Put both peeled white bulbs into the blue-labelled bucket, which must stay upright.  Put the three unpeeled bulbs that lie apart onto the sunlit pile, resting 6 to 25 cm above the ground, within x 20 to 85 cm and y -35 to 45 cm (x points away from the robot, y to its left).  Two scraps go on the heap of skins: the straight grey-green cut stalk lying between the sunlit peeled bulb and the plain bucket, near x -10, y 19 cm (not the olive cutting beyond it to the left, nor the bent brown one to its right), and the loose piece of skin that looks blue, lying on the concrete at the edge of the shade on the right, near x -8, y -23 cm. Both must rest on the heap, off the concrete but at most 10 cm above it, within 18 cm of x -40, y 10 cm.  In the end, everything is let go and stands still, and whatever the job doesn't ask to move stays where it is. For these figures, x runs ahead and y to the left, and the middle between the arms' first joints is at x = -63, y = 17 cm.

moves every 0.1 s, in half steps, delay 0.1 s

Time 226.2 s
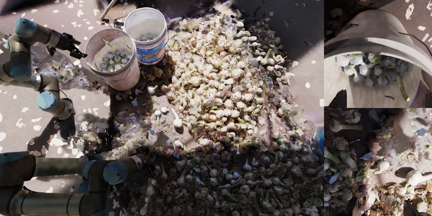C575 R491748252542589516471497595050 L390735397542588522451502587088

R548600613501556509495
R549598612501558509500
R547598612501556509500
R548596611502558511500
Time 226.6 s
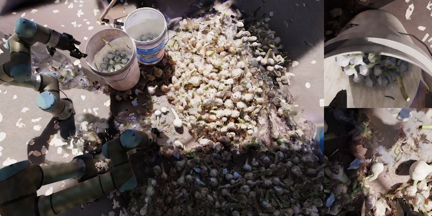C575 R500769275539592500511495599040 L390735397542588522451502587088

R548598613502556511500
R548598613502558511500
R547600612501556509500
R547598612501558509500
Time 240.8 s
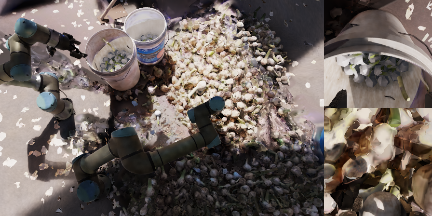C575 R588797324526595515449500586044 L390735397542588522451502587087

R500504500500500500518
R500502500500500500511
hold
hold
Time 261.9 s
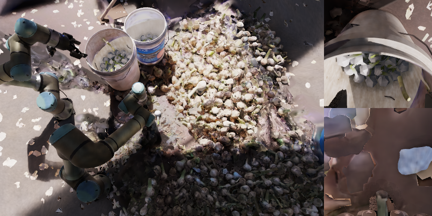C575 R466831344500600499455501589011 L390735397542588522451502587087

R448406407500472500490
R436444382502474499490
R423478364502476499490
R426480365502476499490
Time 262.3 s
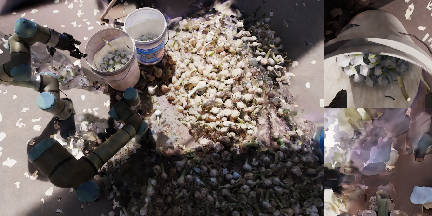C575 R456816327500600499441500581011 L390735397542588522451502587087

R426496369500476500490
R431508374500478500490
R451540413500486500490
R472564447500492500490
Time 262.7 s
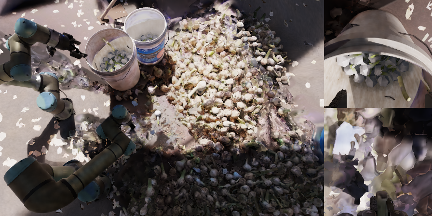C575 R443816304500600499430500572011 L390735397542588522451502587087

R490560483
R495540491
R500520500
R500516500
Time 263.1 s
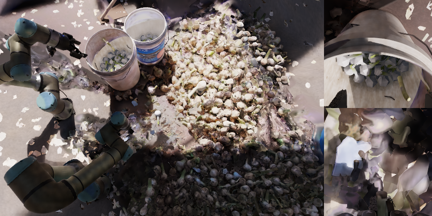C575 R441825299500600499429500570011 L390735397542588522451502587087

R500508500500500500523
R500504500500500500523
R500502500500500500523
R500500500500500500512
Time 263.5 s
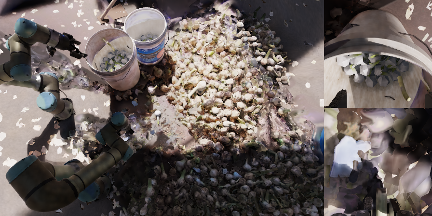C575 R441827299500600499429500570028 L390735397542588522451502587087

hold
hold
hold
hold
R500466500 L528498472502512503482
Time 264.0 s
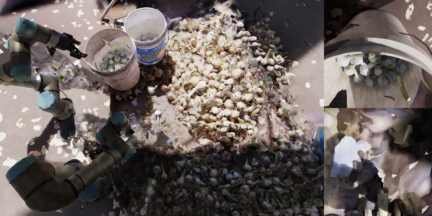C575 R441827299500600499428500570034 L390735397542588522451502587087

R499434498 L557498443502524508482
R521404469502504499540 L592494412504536511483
R542400436502506499540 L604492400505540513500
R566418399502512499540 L612490391505546513500
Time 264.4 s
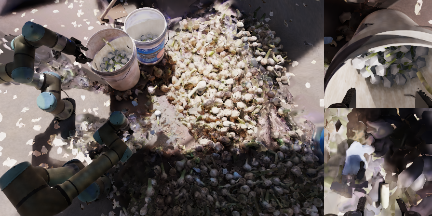C575 R444813294500600500430500571048 L404735384540590516468497595070

R573438383500514500539 L612492391505546513500
R580458370500516500527 L612494391505546513500
R578456371500514500515 L611494389506544515500
R579458373500514500500 L613506392506548515500
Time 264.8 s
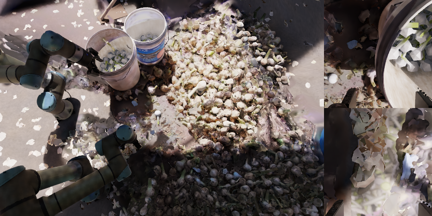C575 R458803272500600500437500577087 L424734364536593508498492600070

R579458373500514500500 L614518397506548515500
R581456372500516500500 L611552412506550515500
R581456372500516500500 L608572423506550515500
R573460386500514500500 L600602444505550516500
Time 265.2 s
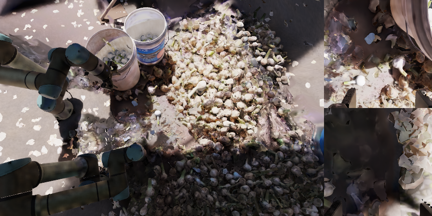C575 R470796251500600500443500582087 L442740349529596503525490596070

R565464397500512500500 L592612456504548514500
R537480441500506500500 L587624466505546513500
R515492475 L585624467505544513500
R501500502 L583628468506544515500
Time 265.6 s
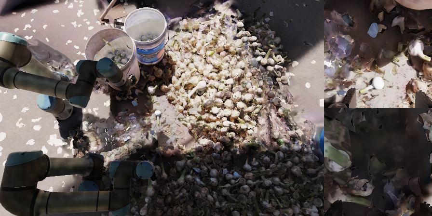C575 R480791235500600500449500586087 L460764340519598498557491582070

L584624465505544513500
L585624467505546513500
L585624467505546513500
L585626467504546514500
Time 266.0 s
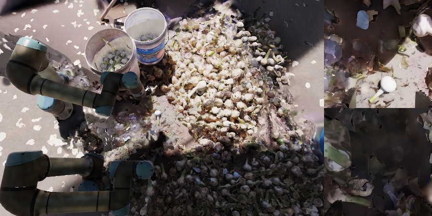C575 R480791235500600500449500586087 L475787334509600498578494562070

L584626465505544513500
L577614469504540511500
L569602471504536511500
L542558485501522506500
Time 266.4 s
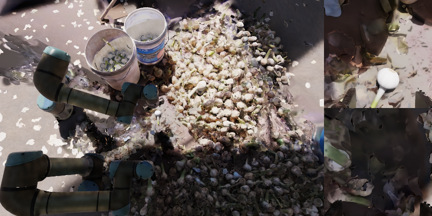C575 R480790235500600500449500586087 L489808329501600499592500539070

L518526492502510503500
hold
hold
hold
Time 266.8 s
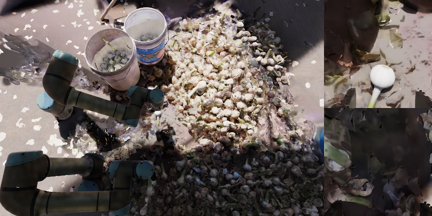C575 R480790235500600500449500586087 L491812328499600500594501535070

hold
L500522500500504500500
L499544503500508500500
L496578505500512500500
L494594506500510500500
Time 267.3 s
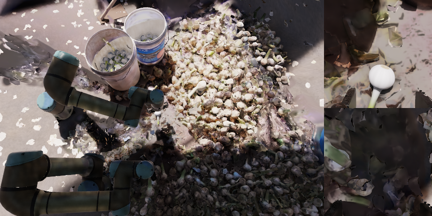C575 R480790235500600500449500586087 L492818328500600500595500532070

L494590506500506500500
L496576505
L498554504
L498542504
